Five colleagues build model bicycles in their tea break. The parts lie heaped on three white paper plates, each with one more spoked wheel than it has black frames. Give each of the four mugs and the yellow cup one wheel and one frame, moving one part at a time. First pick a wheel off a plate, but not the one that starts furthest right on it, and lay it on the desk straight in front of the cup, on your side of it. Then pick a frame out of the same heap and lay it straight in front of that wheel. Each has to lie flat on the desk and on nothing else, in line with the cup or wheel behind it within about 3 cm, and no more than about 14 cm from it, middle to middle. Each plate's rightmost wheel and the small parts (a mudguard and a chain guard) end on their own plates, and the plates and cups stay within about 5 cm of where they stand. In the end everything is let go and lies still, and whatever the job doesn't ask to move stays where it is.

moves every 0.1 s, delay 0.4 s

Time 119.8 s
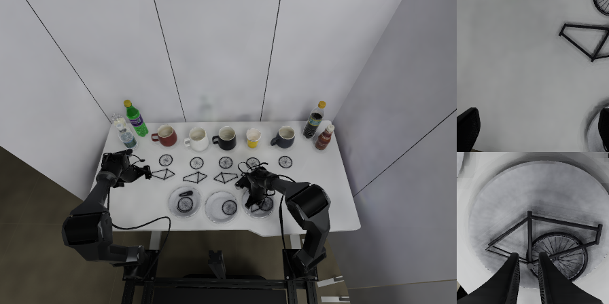C560 R531761338509599493568499573015 L405735355495599515595500531099

R499507501
R500506501
R500505501
R500505501
R500505501
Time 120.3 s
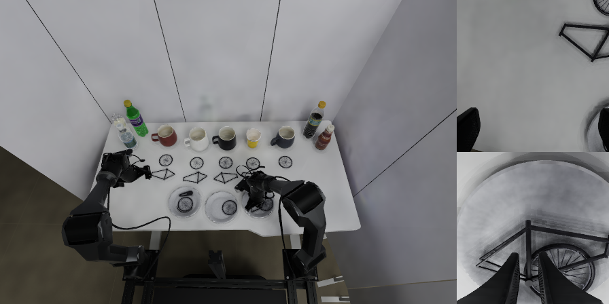C560 R531767338511599495568496573015 L405735355495599515595500531099

R500505501
R500504500500501500485
R500502500500501500485
hold
hold
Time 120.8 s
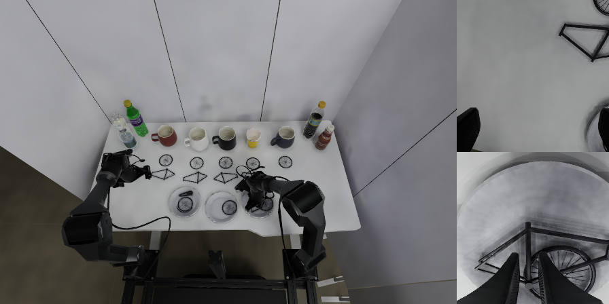C560 R531768338511599495568496573015 L405735355495599515595500531099

hold
R500494500
R500488500
R500477500
R499467501
R498472502
R497481502
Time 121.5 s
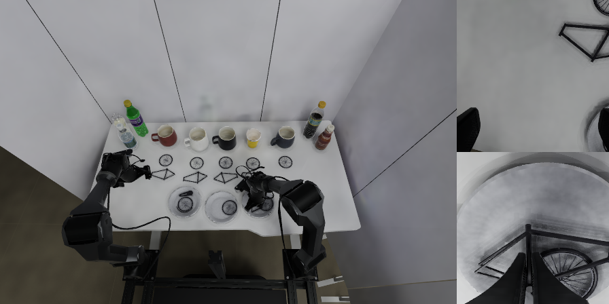C560 R531769338511599495568496573004 L405735355495599515595500531099

R497490501
R497492501
R497492502
R497492502
R497494502
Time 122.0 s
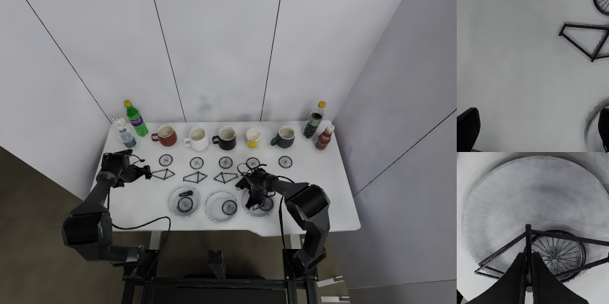C560 R532762338512599495569495572004 L405735355495599515595500531099

R498496501
hold
hold
hold
hold
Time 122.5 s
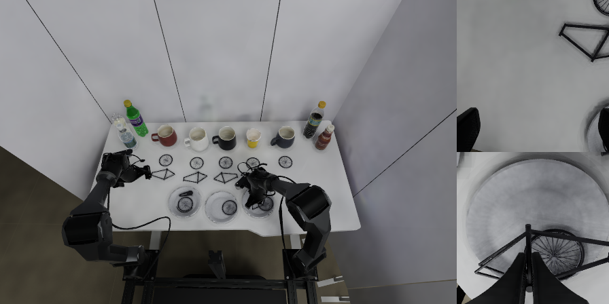C560 R531761338511599495569496572004 L405735355495599515595500531099

R506500507501507501497
R513500513501515501497
R523501522502521502497
R529501528502523502497
R525502524502518501497
R525504525502517501497
R528505526501518501497
